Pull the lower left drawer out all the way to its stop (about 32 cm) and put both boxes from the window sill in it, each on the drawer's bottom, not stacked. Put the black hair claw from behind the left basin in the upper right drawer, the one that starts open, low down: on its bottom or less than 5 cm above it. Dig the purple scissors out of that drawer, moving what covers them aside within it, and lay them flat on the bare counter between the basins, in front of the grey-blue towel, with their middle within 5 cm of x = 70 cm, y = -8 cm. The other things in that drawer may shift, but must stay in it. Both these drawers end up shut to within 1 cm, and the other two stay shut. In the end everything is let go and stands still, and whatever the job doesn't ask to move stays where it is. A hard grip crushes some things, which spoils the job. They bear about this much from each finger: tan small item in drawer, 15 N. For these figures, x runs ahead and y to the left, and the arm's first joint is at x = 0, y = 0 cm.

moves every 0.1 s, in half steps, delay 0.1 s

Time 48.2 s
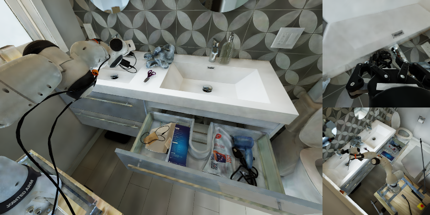C546 R423606516488547587412454512086e412554353

R515510505
R513510502
R507506502
R504504502
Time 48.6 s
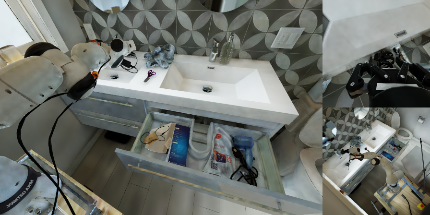C546 R425607516489547587411456512086e411556353

R501500502
hold
hold
hold
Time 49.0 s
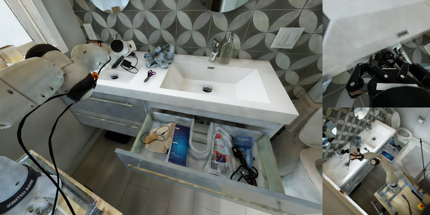C546 R425607517490547588411456513086e411557353

hold
hold
R499500498500500500468
R499500498500500500468
